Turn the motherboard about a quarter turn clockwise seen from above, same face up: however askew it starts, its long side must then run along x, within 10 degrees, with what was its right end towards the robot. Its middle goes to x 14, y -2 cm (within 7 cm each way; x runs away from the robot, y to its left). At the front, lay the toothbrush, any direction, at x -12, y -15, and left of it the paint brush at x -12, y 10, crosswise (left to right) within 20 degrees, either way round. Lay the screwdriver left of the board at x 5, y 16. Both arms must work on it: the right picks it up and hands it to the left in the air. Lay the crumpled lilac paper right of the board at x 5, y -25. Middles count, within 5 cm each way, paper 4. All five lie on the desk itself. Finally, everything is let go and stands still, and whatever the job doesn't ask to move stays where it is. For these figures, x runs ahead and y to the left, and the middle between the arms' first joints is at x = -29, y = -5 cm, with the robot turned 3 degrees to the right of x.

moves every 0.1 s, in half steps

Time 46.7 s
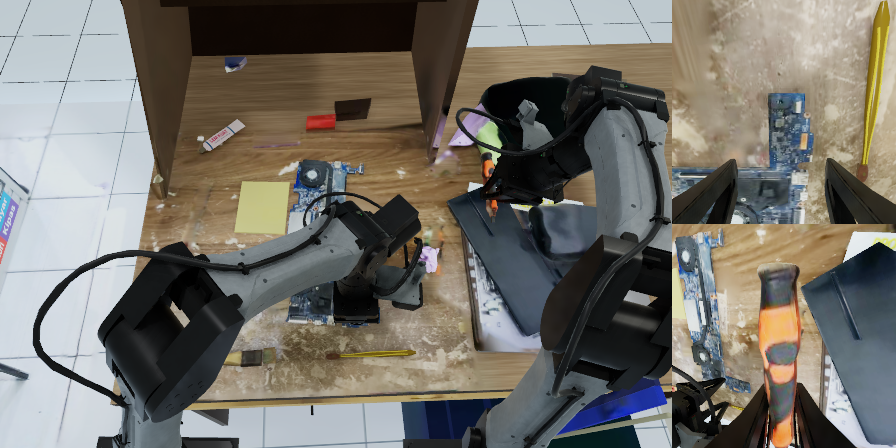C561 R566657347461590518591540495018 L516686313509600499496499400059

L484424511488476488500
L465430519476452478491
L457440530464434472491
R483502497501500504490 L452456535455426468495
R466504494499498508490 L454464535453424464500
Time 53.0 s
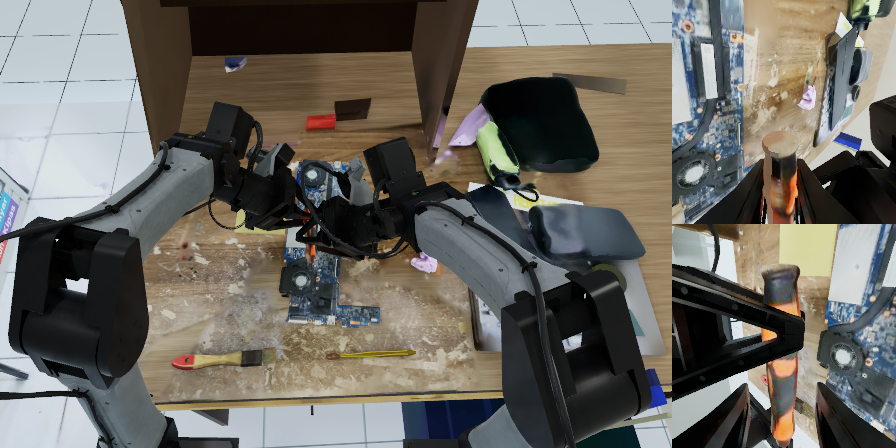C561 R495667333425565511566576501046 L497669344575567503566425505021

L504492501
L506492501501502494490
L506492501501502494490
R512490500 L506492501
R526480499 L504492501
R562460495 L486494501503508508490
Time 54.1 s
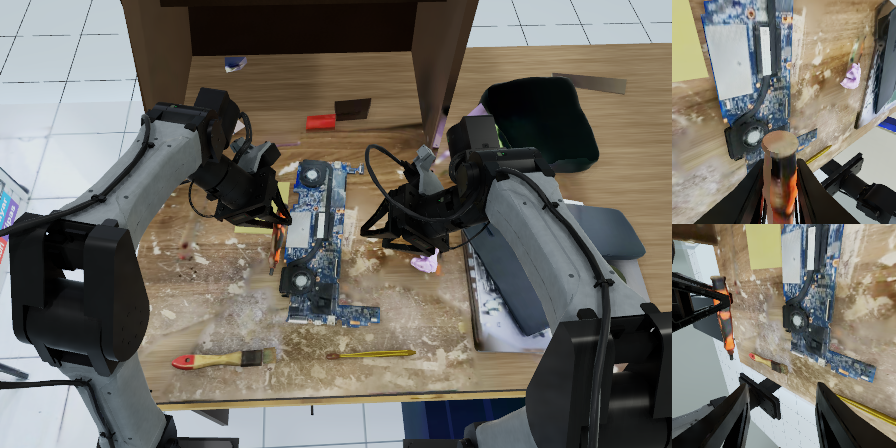C561 R522656329433574509574567494046 L482669341553584494584446492021

R624468524528492434500 L324580518527546589490
R616478521525494428500 L319580511523544591490
R591488518518496434500 L338594504515538581490
R576492514512500443500 L358608494509532572490
R551496511507502460500 L400604488501520551490
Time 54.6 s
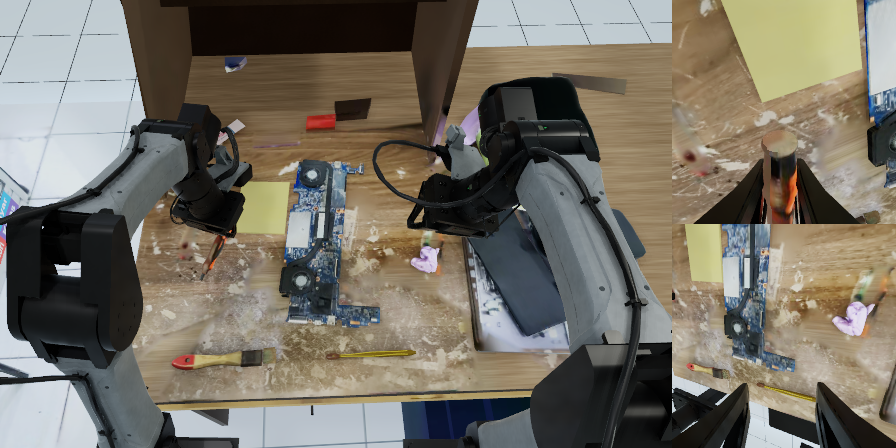C561 R539653332462591516592538503046 L457686345512599501593489466021

R534496508505502475500 L430598483496512533490
R521494506503502485500 L452574484494504521490
R513492506504500491500 L463554485493502516490
R509492504503500493500 L469530487496500511490
R507492505503500493500 L473520489496500511490
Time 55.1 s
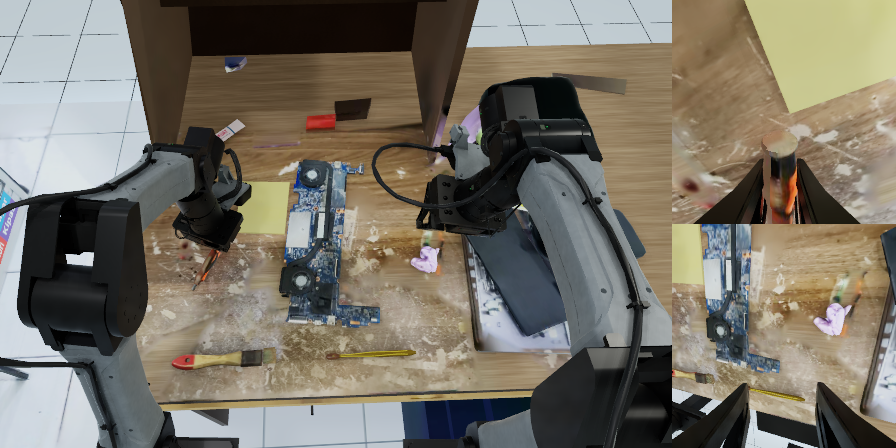C561 R542653332469593518595531503046 L454696344505600500592496462021

R505492505 L473514487496498509490
R503496504 L475514488496498509490
L475514488496498509490
L475514488496498509490
L478512490498498509490
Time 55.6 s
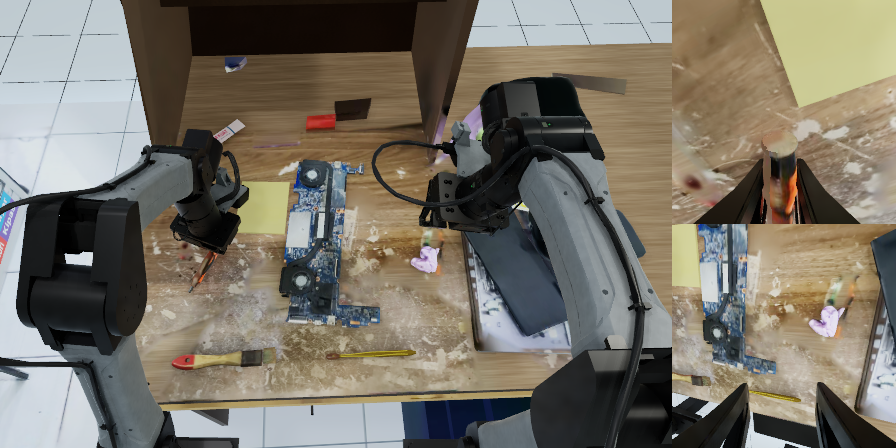C561 R543652332471594519596529503046 L452697343503600499593497462021

L484508493499498506490
L493504497
L493504497
L493500497
L493496497
L493494497498500502514
L493494497498500502513
L494492499500500502524
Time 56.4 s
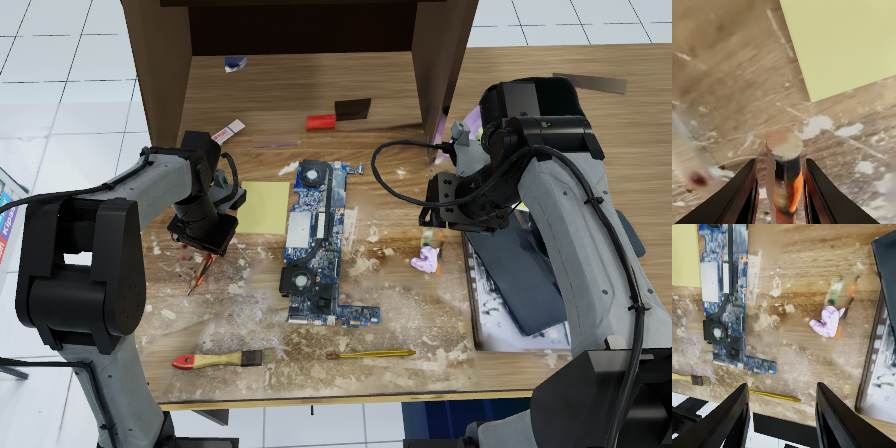C561 R543652332471594519596529503046 L450698343501600499593499463036

L500492500500500500513
L503478508500500500506
L505462515
L506424523
L508392531508500499500
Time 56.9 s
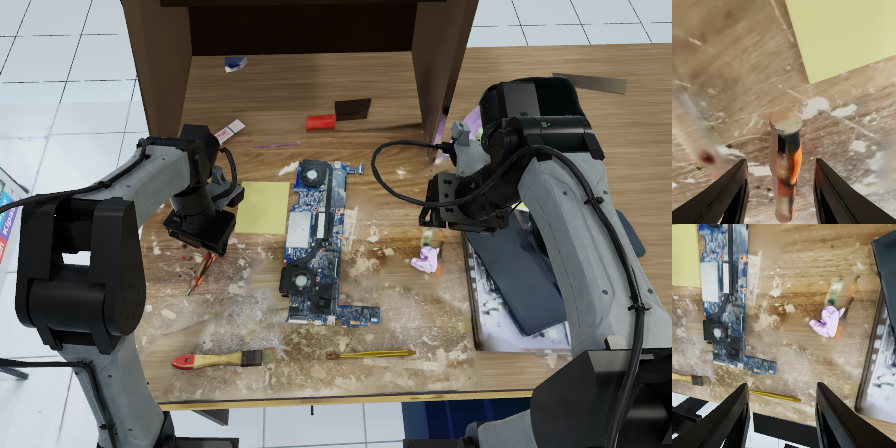C561 R543652332471594519596529503046 L450692341499600493593498463045

L512374510517500495500
L515360493527500491500
L519348468540500486505
L523352449546500483505
L527374436538500483500
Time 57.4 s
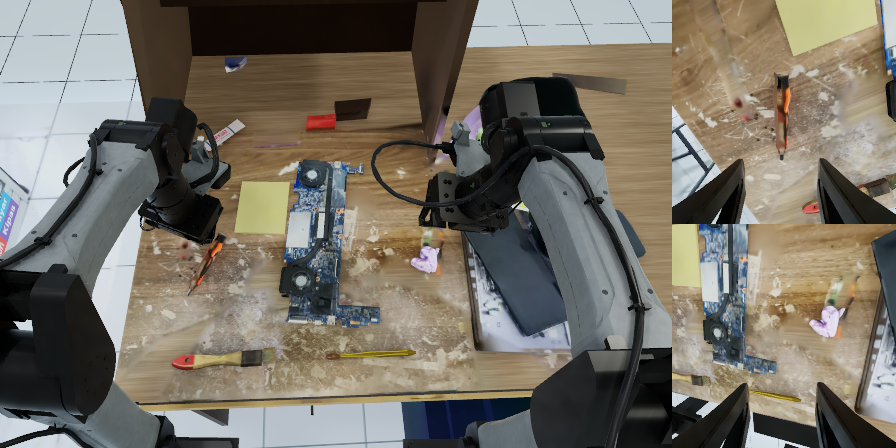C561 R543652332471594519596529503046 L450667336502599512593503463049

L530396440527500483500
L526428454516500485500
L524450465506500489500
L524470477502500489500
L522478488502500491500
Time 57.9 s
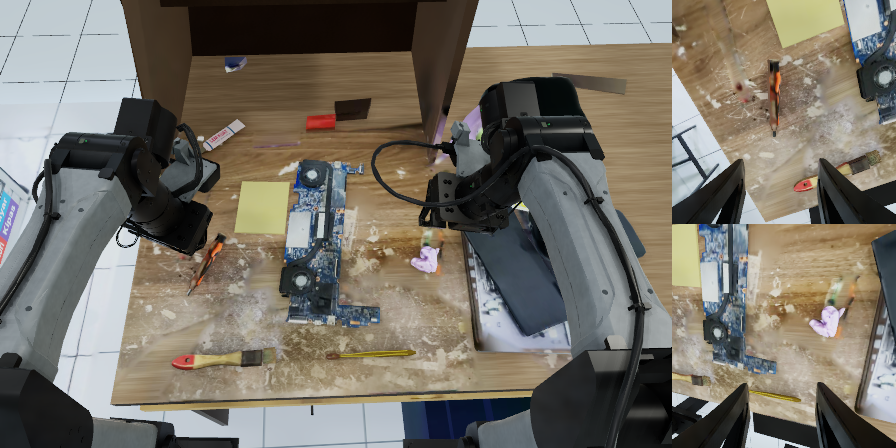C561 R543652332471594519596529503046 L450658329505598518593502463049

L521478494506500491500
L521476494506500491500
L521476494506500491500
L521478494506500491500
L517480495505500493500
L512488498
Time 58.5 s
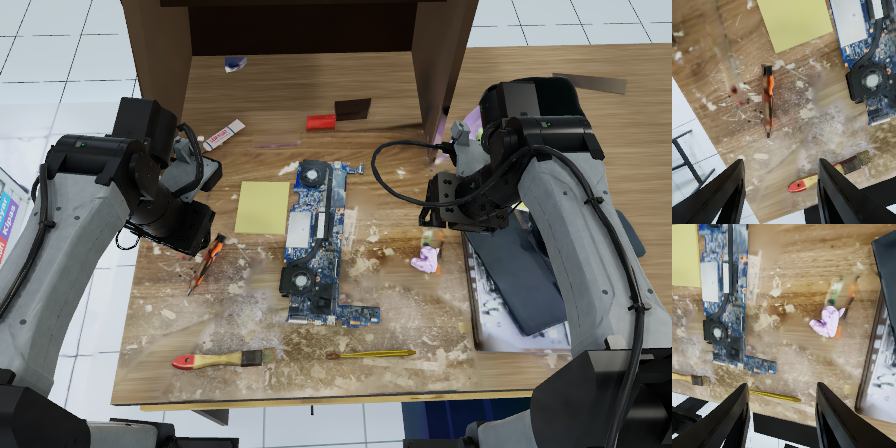C561 R543652332471594519596529503046 L453655328508598520593500463049

L506494501
L503494504
L501494504
L499494504
L499494504
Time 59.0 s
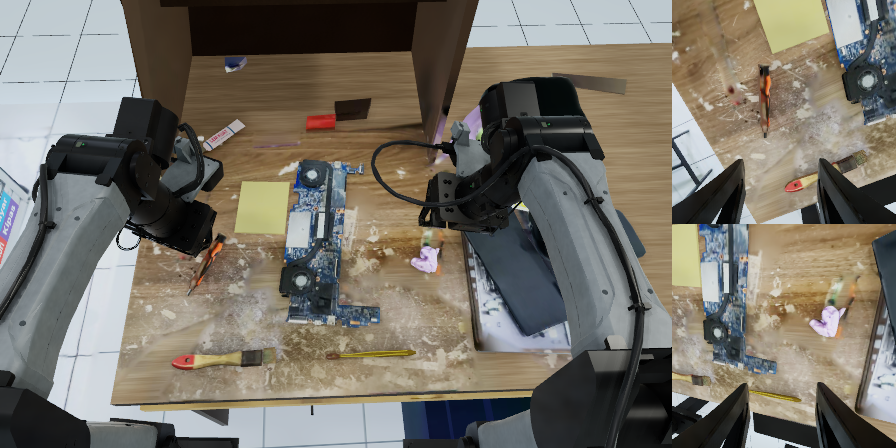C561 R543652332470594519596530503046 L453655328509597521593499463049

L499496504
hold
hold
hold
hold
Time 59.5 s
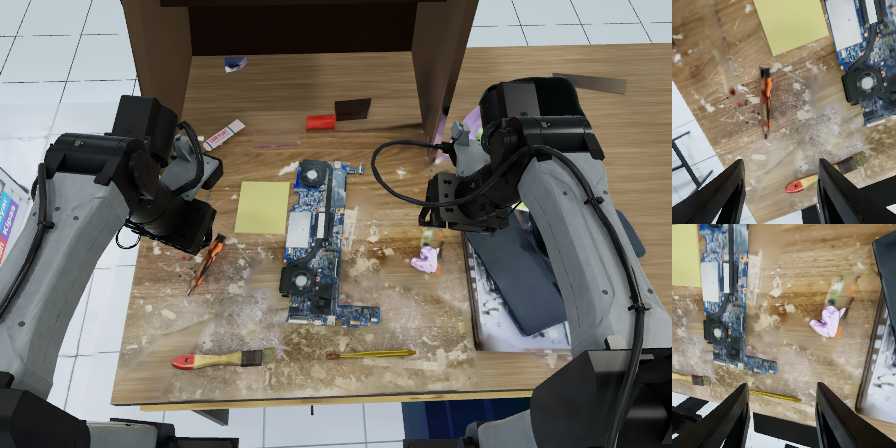C561 R542652332470594519595530503046 L453655328509597521593500463049

hold
hold
hold
hold
hold
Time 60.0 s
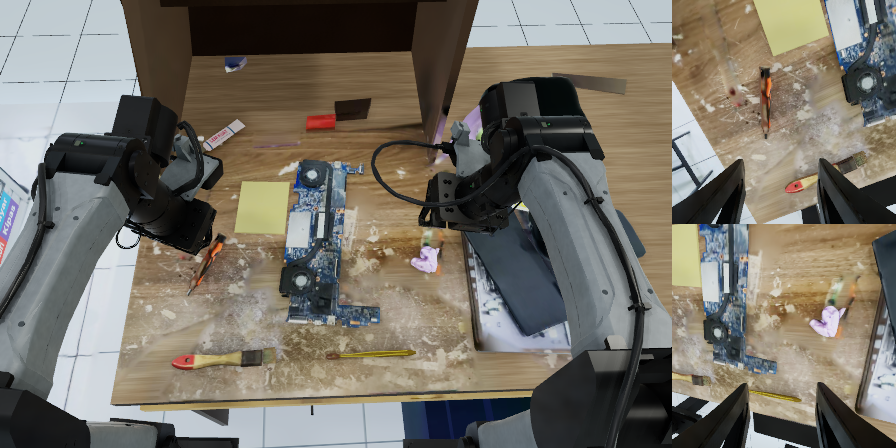C561 R542652332470594519595530503046 L453654329509597521593500463049

hold
hold
hold
hold
hold
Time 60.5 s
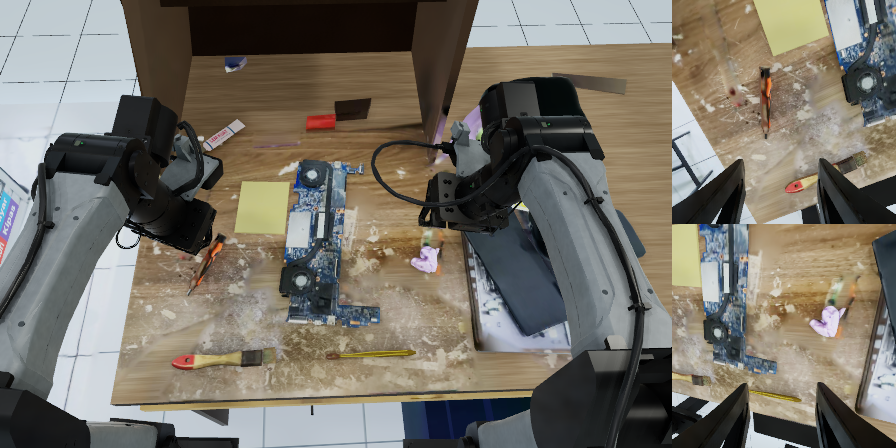C561 R542652332470594519595530503046 L453654329509597521593500463049

done
